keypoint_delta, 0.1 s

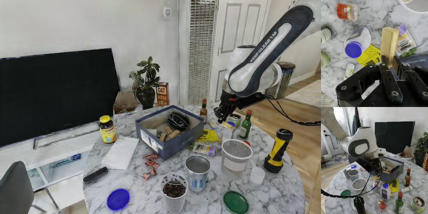R 280 407 637, -7 98 16, -89 1 -46, 19. Camera 591, -2 45 89, 100 5 0

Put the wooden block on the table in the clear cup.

R509492438485500492516499514
